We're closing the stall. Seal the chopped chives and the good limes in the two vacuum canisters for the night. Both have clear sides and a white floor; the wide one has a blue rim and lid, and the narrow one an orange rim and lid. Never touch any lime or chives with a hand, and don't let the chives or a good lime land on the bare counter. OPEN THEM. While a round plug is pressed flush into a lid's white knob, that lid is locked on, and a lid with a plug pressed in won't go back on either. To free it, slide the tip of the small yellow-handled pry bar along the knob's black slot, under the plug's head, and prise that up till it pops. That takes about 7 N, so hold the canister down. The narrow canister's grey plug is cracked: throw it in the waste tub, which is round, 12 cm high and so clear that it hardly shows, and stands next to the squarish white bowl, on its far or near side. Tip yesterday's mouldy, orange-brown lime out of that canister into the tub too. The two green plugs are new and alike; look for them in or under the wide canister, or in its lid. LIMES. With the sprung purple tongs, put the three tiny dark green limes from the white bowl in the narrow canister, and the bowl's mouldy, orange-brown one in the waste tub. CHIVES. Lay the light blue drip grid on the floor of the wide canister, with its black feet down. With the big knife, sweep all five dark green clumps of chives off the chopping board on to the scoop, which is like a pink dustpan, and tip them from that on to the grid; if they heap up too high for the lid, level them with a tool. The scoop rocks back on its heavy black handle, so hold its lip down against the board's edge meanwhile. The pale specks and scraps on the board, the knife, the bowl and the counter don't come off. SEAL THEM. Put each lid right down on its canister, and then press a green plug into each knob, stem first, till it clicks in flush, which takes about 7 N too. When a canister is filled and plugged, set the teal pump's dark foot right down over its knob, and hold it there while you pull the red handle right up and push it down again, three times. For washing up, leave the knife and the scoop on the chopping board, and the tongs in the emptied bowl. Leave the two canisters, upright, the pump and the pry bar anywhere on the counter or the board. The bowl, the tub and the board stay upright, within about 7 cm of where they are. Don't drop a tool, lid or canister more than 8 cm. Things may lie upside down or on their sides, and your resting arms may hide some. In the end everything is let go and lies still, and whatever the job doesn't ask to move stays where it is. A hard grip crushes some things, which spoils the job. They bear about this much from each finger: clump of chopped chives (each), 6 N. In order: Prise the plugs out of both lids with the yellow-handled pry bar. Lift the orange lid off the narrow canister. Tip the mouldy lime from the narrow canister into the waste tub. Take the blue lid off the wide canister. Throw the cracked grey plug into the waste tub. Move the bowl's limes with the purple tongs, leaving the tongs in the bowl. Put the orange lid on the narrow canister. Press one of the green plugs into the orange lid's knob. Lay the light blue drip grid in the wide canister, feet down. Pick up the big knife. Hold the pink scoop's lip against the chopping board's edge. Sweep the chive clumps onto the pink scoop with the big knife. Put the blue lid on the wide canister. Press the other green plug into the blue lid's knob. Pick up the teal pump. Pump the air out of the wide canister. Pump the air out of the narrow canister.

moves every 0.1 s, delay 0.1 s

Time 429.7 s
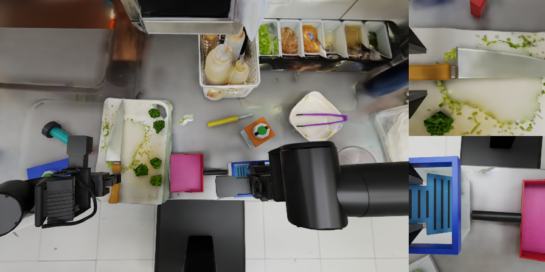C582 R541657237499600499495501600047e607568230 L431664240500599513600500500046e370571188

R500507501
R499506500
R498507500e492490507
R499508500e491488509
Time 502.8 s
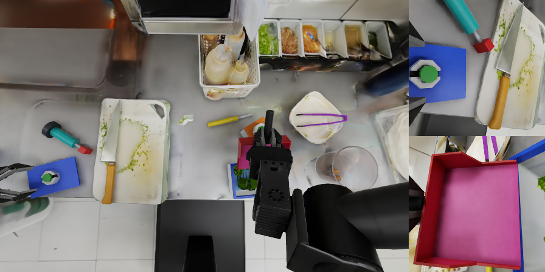C582 R543624267522568570403520511018e599537234 L374662239561577516528499404063e368564179

L497503497
L498503497
L500502497
L500502497
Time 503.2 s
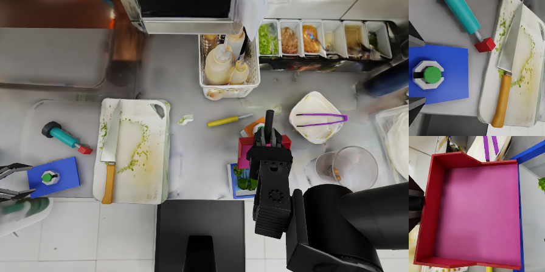C582 R544624267522568570403520511018e598536234 L373662239562577515526499403063e368565181

L501502497
L501501497
L500501498
hold
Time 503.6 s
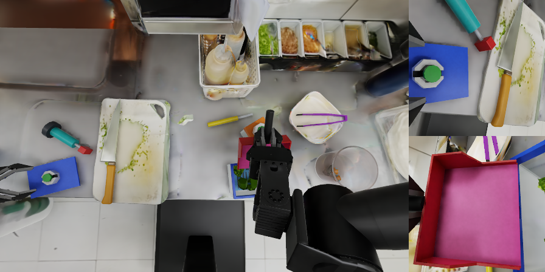C582 R544624267522568570403520511018e598536234 L374662238562577515525498403063e368566181

hold
hold
hold
R500494500 L504504500
R500488500500501500490 L508509501
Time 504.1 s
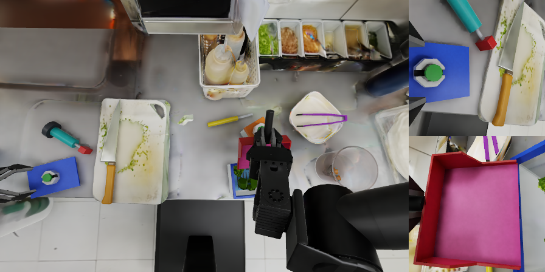C582 R544624267522568570403520511018e598536234 L373663238562577515526498403063e368566181

R499487501 L509510501
R496492502497505501490 L508510501
R495497503494509502490 L508511501
R492497505496506503490 L508509501
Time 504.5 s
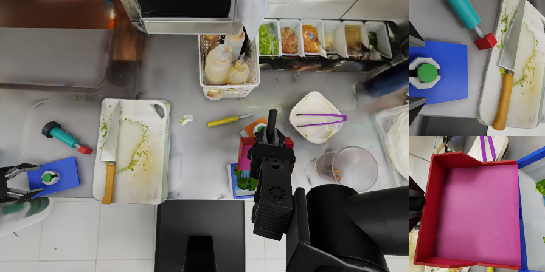C582 R544620266526571566403520516018e598533233 L376667239562577515526499403063e369567182

R492502504495508503490 L508509501
R492505504492511504490 L508511502
R492503504494509504490 L508510501
R491503505494509504490e491502506 L503505500500500500468
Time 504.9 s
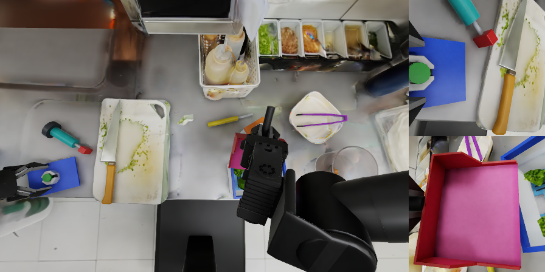C582 R541621268530578555405517527018e596535235 L380670239562577515526498403063e369569183

R491507504491513504490e489503508 L501501500500500500468
R489505507490514504490 L500500500500500501477
R489506506490514505490 L500500500500500501487
R488506506490514505490 L500500500500500500487
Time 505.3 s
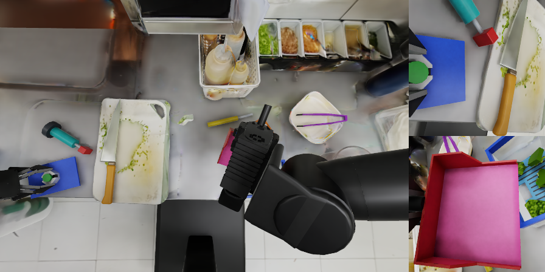C582 R538624270535586538411517542018e593537238 L380671239562577515526499403044e369569184

R489507505490514505490 L500500500500500500487
R488507505490515505490
R489508503490515505490e489509507
R488508502492515505490e489508507
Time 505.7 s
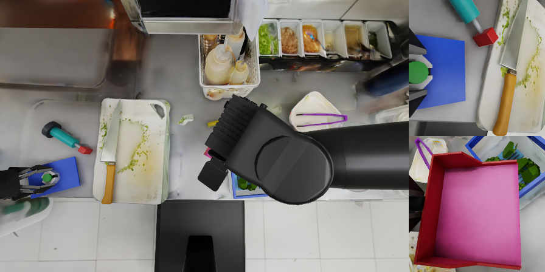C582 R534626271534592517421519558018e590543241 L380671239562577515526499403044e369569183

R488507503493515505490
R487509500492515505490
R487509499492516505490
R487509498493516505490
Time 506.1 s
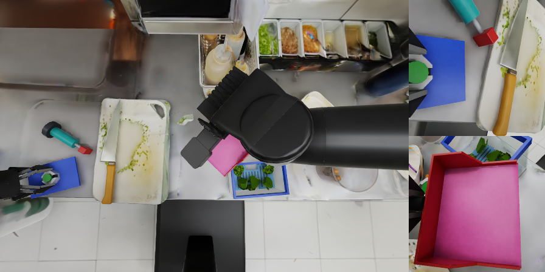C582 R529629272529596499435521573018e586547243 L380671239562577515526499403044e369569183

R487509498494515505490
R491507498496509503490
R491507497497509503490e494504502
R489507496497513504490e493506503
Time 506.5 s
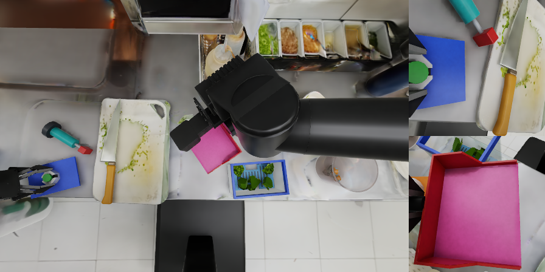C582 R525632271523597488448523582018e583552245 L380671239562577515526499403044e369569183

R492505498498509503490
R491506497497509503490
R489508496497512504490
R490507496498510503490
